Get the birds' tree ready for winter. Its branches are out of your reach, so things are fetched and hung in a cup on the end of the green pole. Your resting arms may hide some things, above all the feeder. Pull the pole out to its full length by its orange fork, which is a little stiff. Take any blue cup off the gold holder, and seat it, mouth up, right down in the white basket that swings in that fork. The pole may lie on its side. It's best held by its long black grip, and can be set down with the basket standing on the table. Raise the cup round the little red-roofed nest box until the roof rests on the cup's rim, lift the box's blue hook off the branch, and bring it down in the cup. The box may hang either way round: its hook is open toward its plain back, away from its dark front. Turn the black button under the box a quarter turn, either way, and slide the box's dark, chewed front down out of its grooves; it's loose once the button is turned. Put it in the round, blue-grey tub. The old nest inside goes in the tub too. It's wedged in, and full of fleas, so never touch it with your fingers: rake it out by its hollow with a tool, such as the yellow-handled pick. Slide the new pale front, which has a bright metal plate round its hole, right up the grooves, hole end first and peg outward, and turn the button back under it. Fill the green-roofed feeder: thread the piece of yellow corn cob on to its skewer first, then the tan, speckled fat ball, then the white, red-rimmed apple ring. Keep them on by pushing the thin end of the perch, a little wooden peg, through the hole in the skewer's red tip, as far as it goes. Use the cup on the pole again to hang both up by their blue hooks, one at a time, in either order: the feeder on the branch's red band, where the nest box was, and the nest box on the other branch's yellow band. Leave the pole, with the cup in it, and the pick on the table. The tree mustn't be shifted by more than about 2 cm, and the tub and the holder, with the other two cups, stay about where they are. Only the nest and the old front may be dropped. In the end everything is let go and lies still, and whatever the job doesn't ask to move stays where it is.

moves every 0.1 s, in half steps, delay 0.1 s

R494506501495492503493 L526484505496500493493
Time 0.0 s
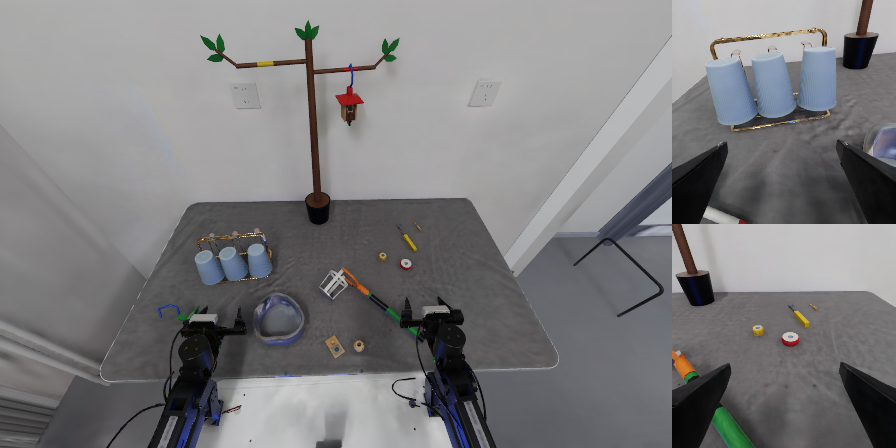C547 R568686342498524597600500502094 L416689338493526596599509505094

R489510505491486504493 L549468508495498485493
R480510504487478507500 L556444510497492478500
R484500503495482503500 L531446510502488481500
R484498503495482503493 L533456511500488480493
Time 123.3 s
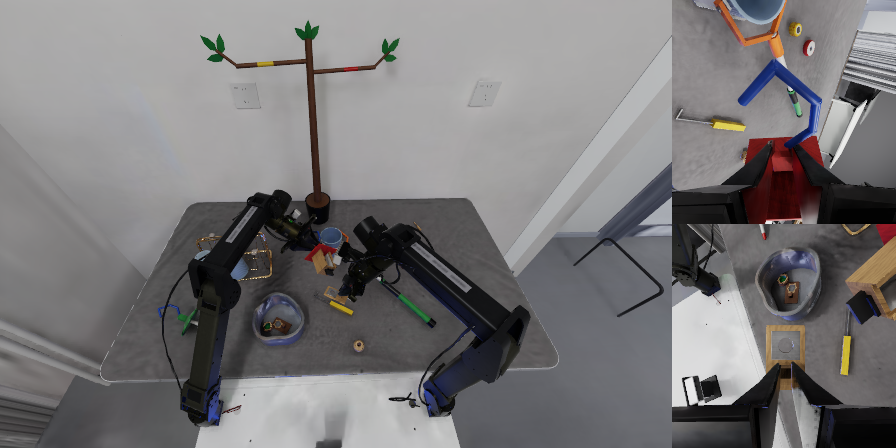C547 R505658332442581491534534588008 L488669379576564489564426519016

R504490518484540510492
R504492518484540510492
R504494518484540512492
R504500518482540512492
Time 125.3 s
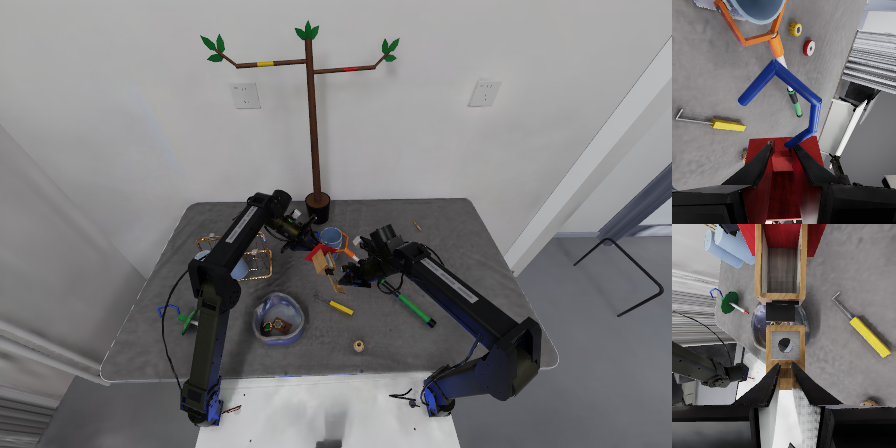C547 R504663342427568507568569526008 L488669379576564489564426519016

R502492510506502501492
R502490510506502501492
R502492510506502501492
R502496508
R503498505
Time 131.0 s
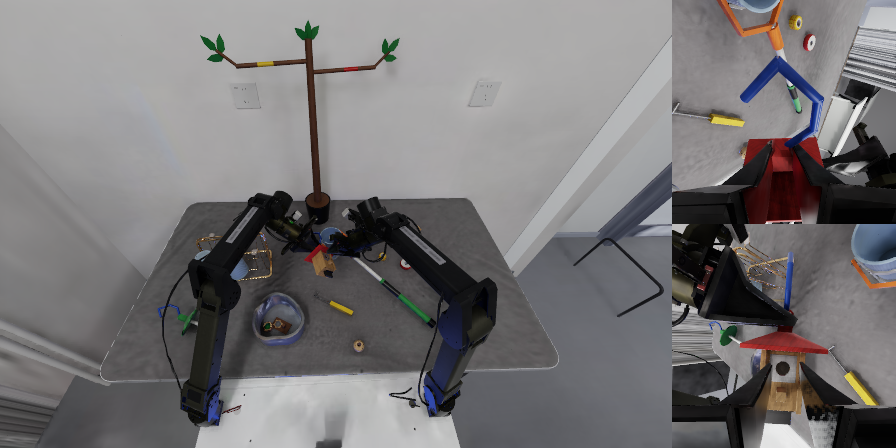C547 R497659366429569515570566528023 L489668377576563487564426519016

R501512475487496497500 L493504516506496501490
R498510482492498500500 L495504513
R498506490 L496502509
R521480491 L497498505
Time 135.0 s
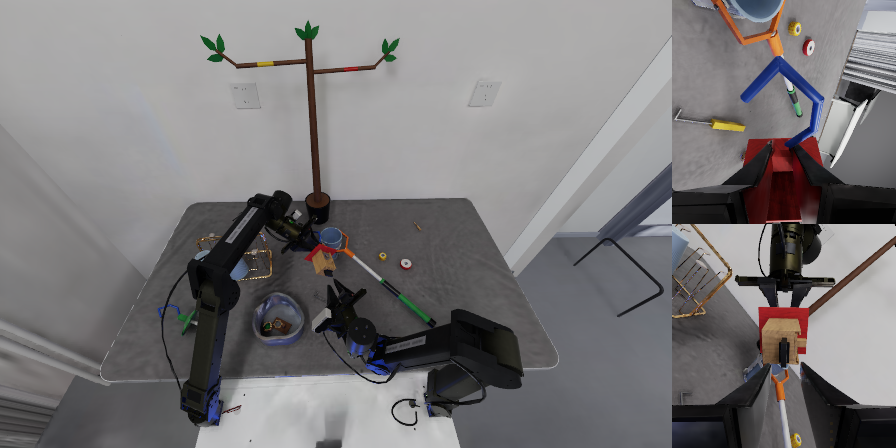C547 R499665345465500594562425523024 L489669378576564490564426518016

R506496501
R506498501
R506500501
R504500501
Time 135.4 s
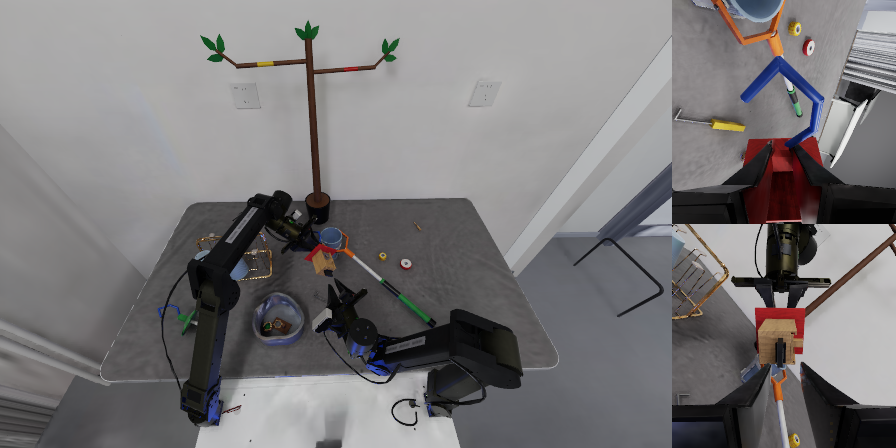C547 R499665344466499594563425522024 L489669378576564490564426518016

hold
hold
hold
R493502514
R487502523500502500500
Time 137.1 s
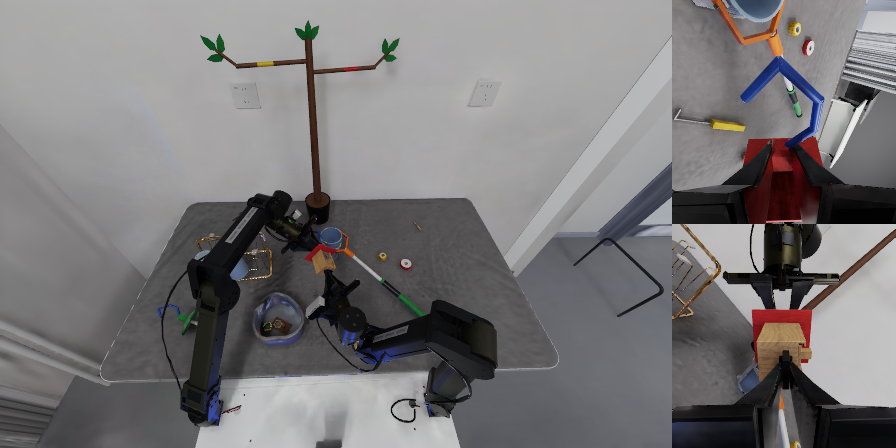C547 R496666353469499595564426520006 L489669378577564490564426519016

R496498501500500500495
R498498500500500500495
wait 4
R500500500505500485495
R500498500510500469495
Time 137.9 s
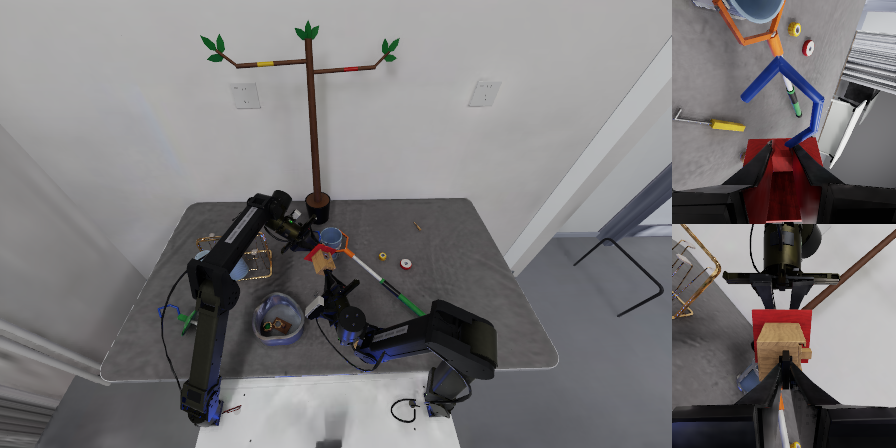C547 R496666353469499595563425520006 L488669378577563490564426519016

R500498500514500460495
R500500500515500456495
R500500500515500456495
R498498500515500456495
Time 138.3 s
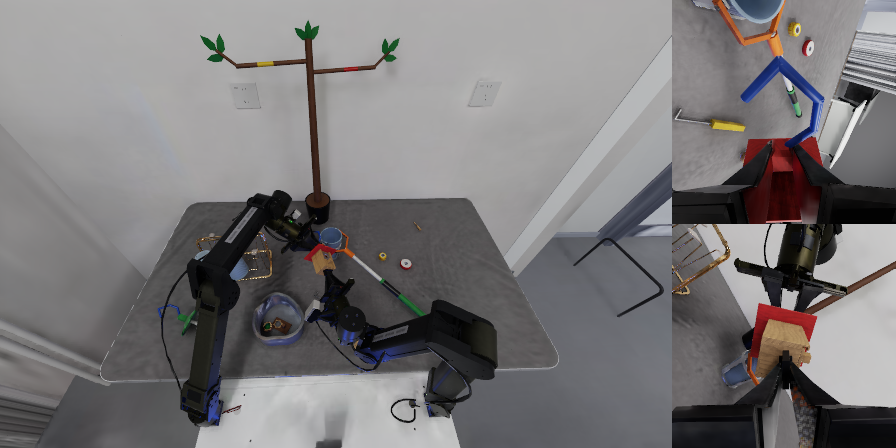C547 R496666353469499595544411514006 L488669378577563490564426519016

R498498500515500456495
R500500500515500456495
R500500500515500456495
R500500500515500456495
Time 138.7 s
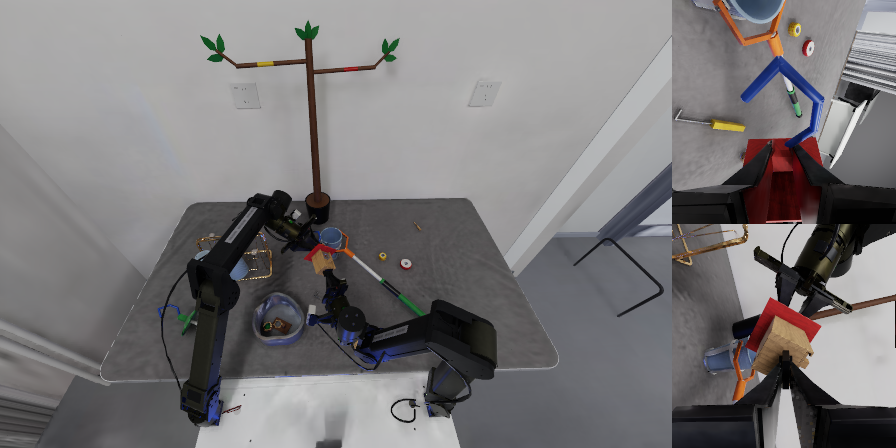C547 R496666353469500595519402506006 L488669378577564490564426519016

R500498500515500456495
R500500500514500454495
R500500500514500454495
R500500500514500454495
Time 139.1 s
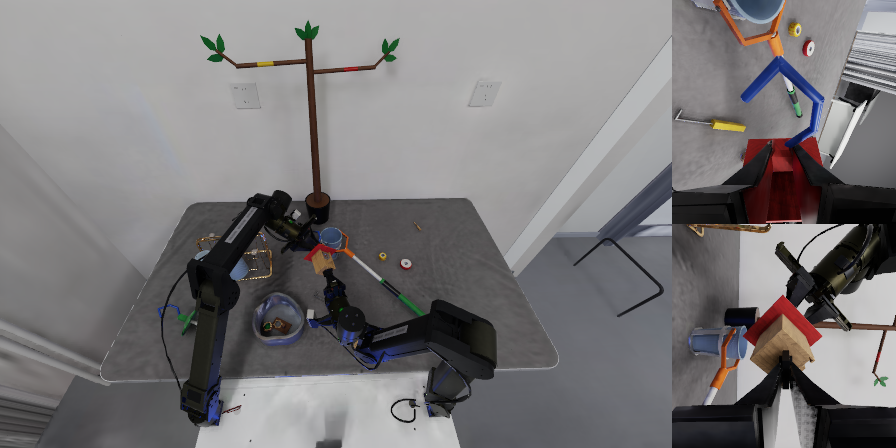C547 R496666353469500595492400497006 L488669378577564490564426519016

R500500500514500454495
R500500500514500454495
R500500500515500456495
R500500500515500456495
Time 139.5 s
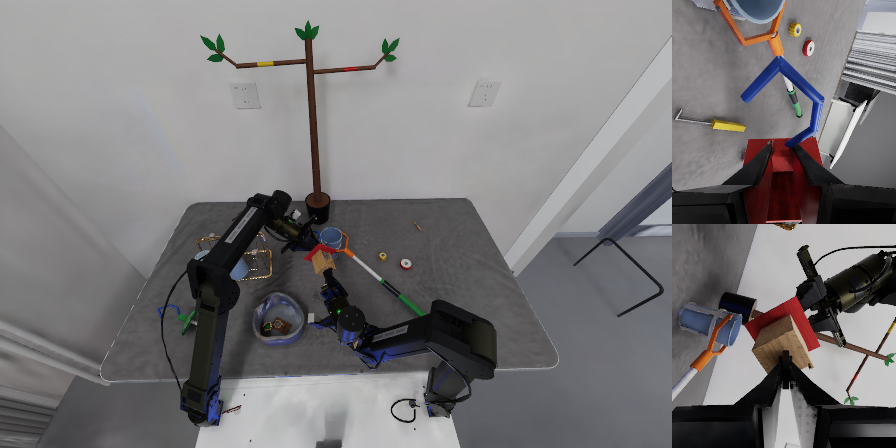C547 R496666353469501595465407489006 L488669378577564490564426519016

R500500500515500456495
R500500500514500454495
R500500500514500454495
R500502500514500454495
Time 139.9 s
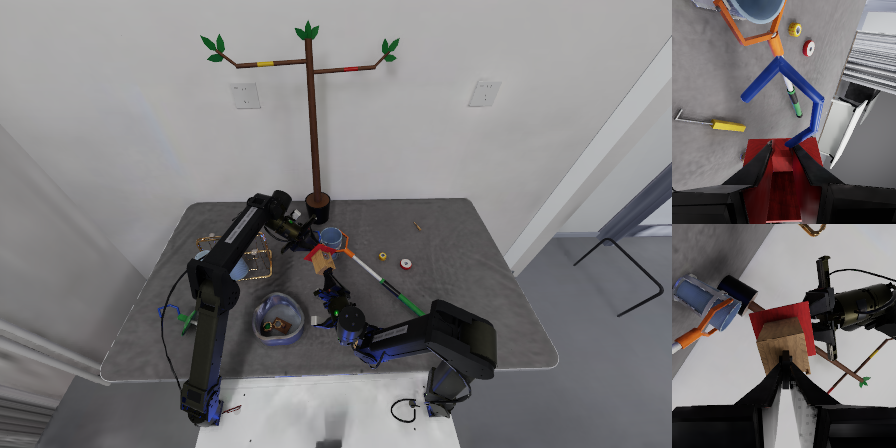C547 R496666353469501595442421482006 L488669378576564490564426519016

R500502500510500471495
R500502500505498487495
hold
hold
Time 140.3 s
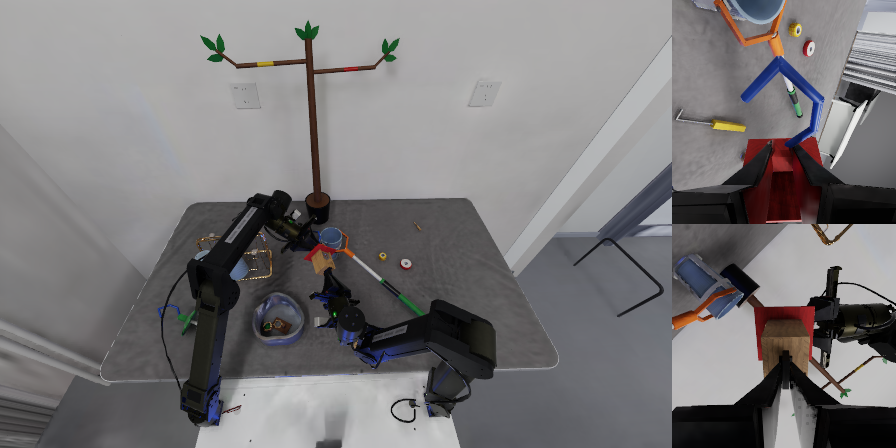C547 R496666353469501595430432478006 L488669378576564490564426519016

hold
R500500498502498498523
R500500498502498498523
R500500500500500498517
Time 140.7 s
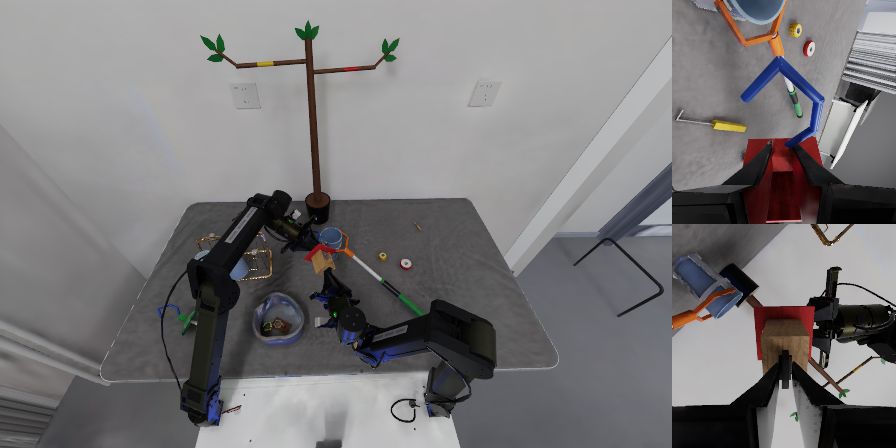C547 R496666353468501595430432477017 L488669379576564490565426518016

hold
hold
hold
hold
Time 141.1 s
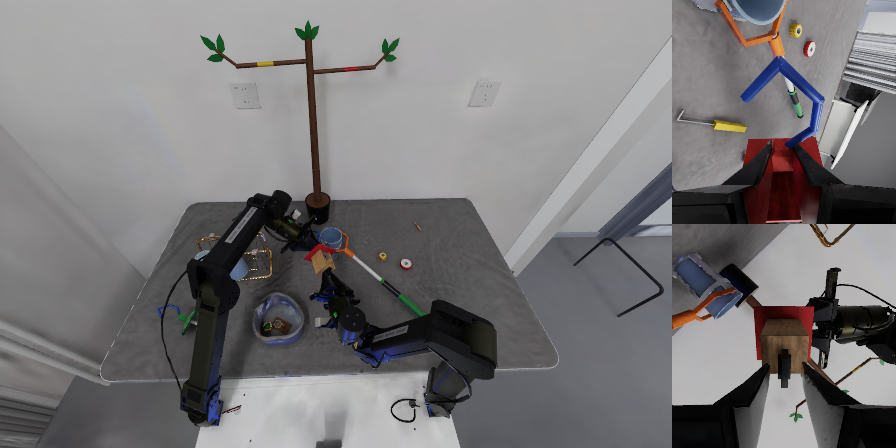C547 R496666353468501595430433477026 L488669379576564490565426518016

R508502480
R515502458
R519502445
R521498444
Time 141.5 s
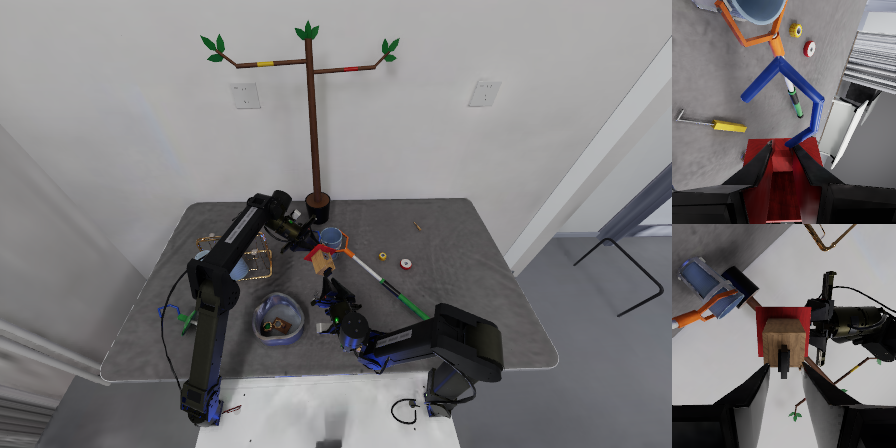C547 R497666348467501594430433476026 L488669379576564490565426518016

R513498466
R508500488
R515500503492502512500
R528498508483504524500
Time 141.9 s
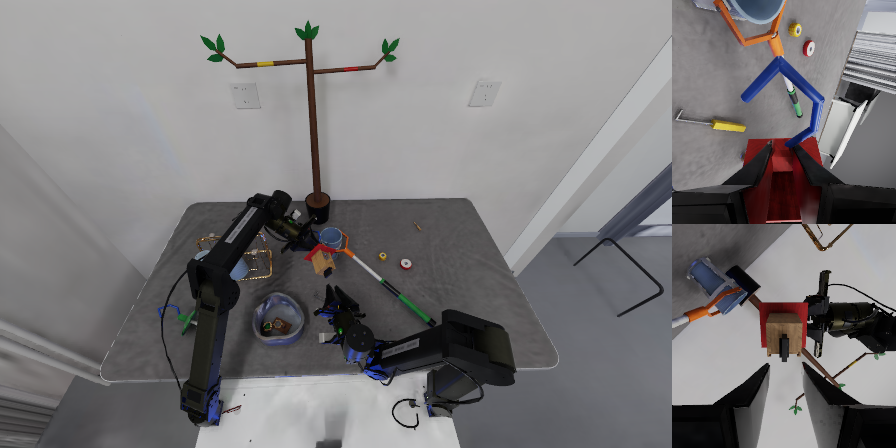C547 R499665342468501595430432477026 L488669378576564490564426518016

R535500511474504532500 L503496512515506503490
R535508511472502533500 L507492523529510504490
R533512509470502531506 L507494533540512506490
R531514510470502533506 L508498535542512507490
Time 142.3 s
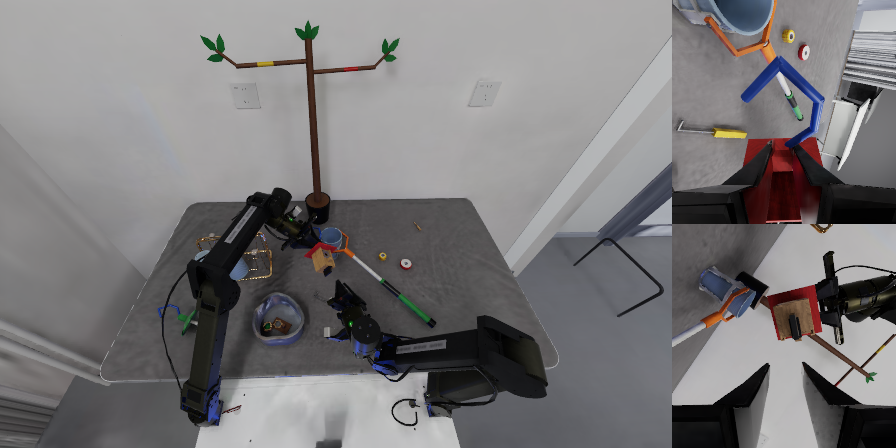C547 R506664344470508595445417490028 L489667381576565494565424509016

R531516510472502533506 L506494536544512507490
R531516510473502535500 L506492538544512507490
R531518510473502535500 L508488535546514504490
R531520510471502535500 L508490535546514504490
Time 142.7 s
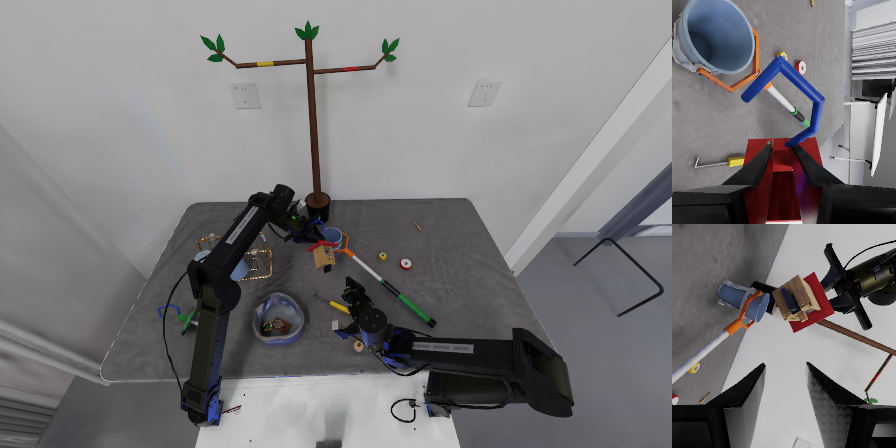C547 R513666347470518594463407506034 L491667386575567504566427486016

R530522508471502535500 L506488538546512506490
R530522508471500535500 L506486538546512506490
R530524508473500535506 L508488537546512506490
R530526508473502535506 L508488537546512506490
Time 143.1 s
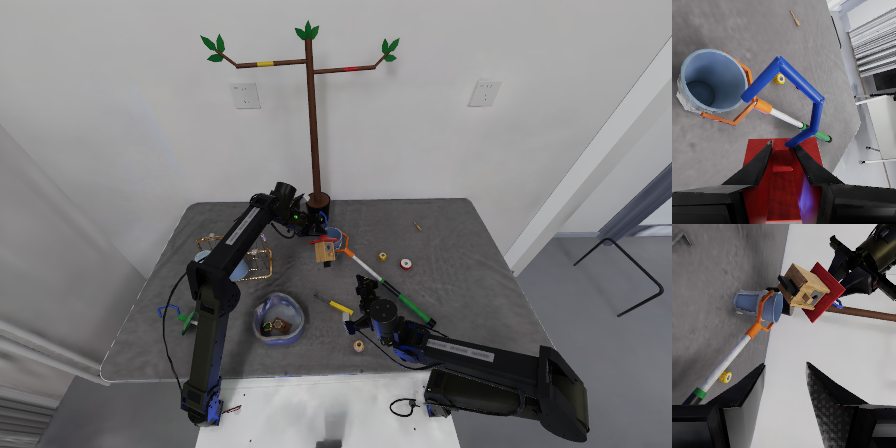C547 R519669349468527591483404522035 L492665392574565515565434462016

R528528506471502535505 L507486540548512506490
R528526506471502537500 L507484540548512506490
R528526506471500537500 L507482540548512506490
R528526506473500537500 L509484539548512504490
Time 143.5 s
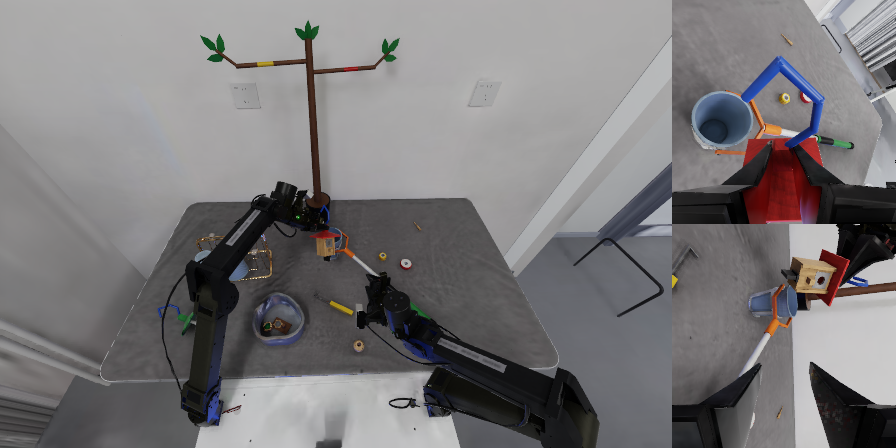C547 R526673351464535587504408539040 L494663398575562525562448442016

R526526505473500537500 L509484539548512504490
R526526505473500535500 L507482540548510506490
R526524505473500535505 L507480540548510506490
R526526505473500537505 L509478539548510506490
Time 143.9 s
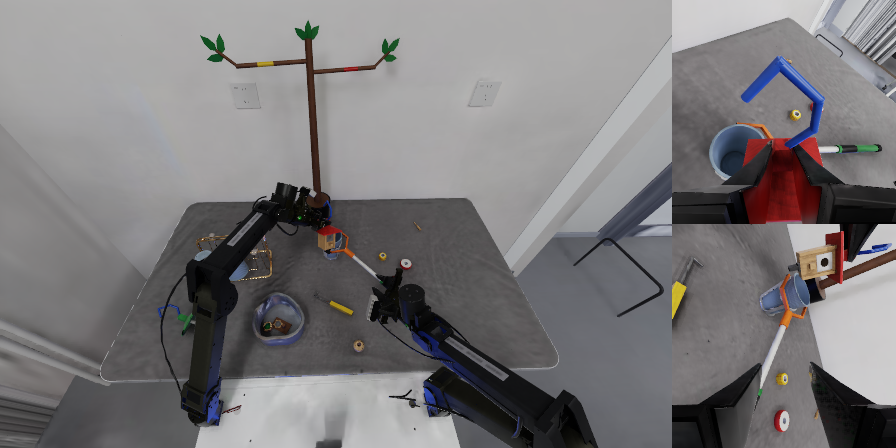C547 R533678353459541582524419553041 L495662403576555534558466425016

R524528505473500537505 L509478539548510504490
R524526505473500537500 L509482539548510504490
R524524507475500536500 L509482539546510504490
R524526507475498536500 L507484540546510504490
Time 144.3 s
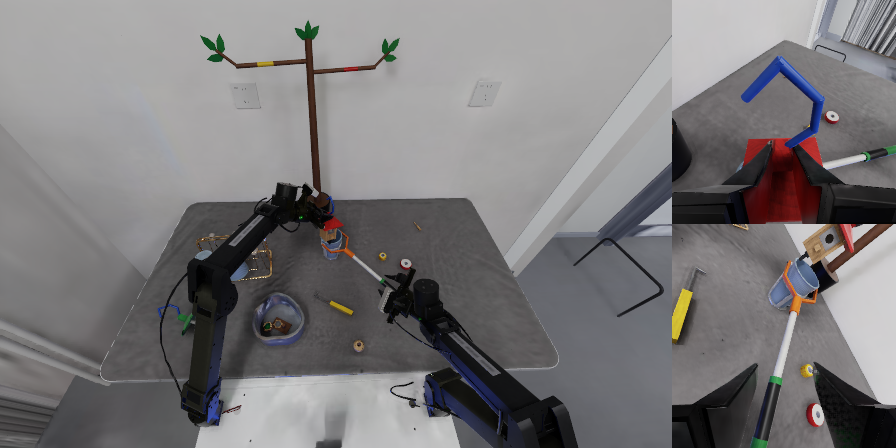C547 R540684355452545576542436565046 L497659408578546541552489415016

R524528507475498536500 L504492528531506503490
R522528507476500538500 L503498516517504502490
R524530507478500538500 L502500508506500501490
R524534507477500536500 L500500508
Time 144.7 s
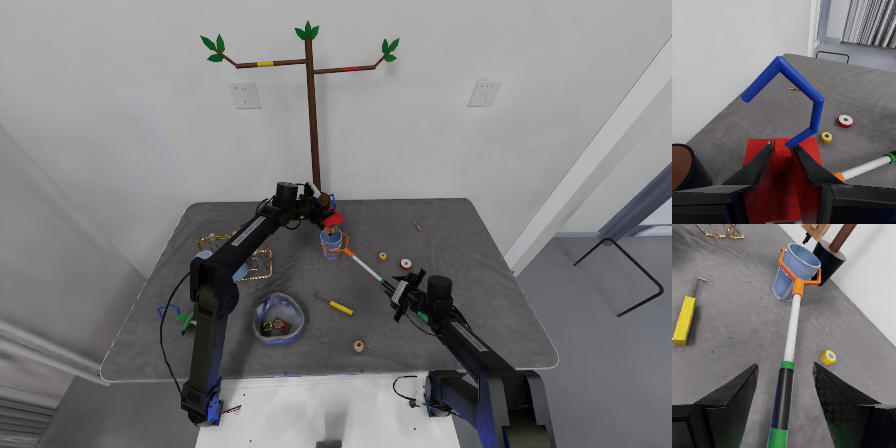C547 R546690357444546569556459572046 L499658411580541544547503412016

R522532505479498533500 L500498508
R517528504484498528500 L499498506
R513518505489498523500 L499500506
R505506505495498513500 L499500506
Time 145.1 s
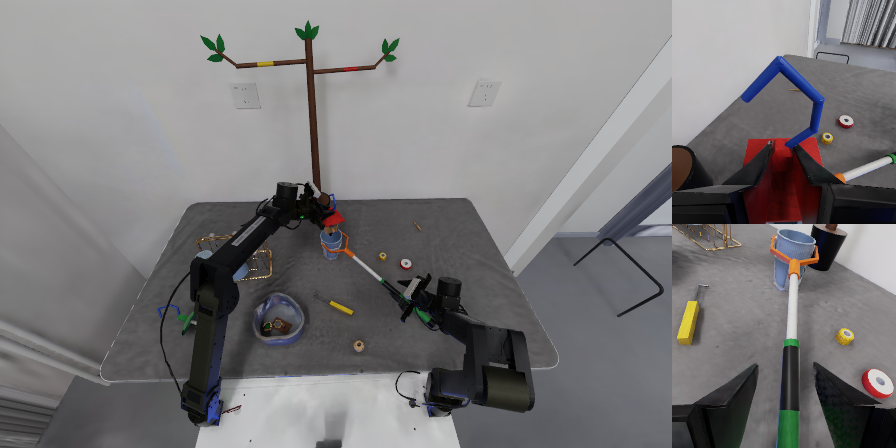C547 R551698358437544564563482575046 L499658412580540545547503412016

R503504503496498511500 L499502504
R505508503495498513500
R507510503495498513500
R504506501494498511500
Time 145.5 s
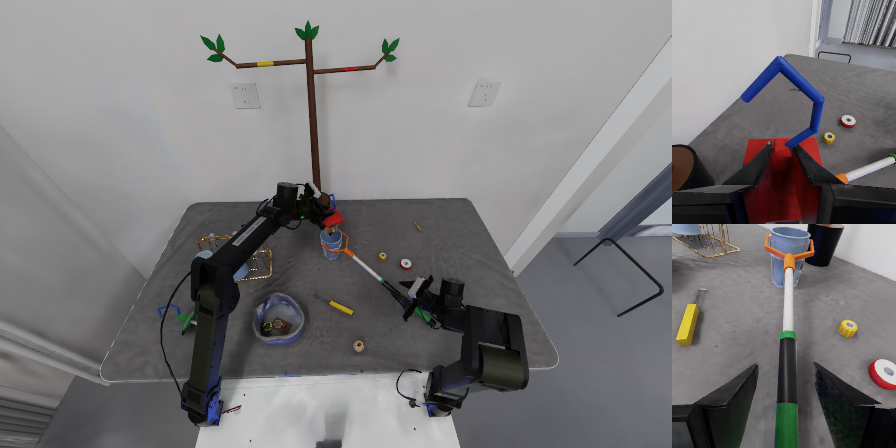C547 R553701359434543562565490575046 L499658412580540545548504412016

R504504501496498509500
R504506501496498509500
R504510501494498511500
R500504500498498509500
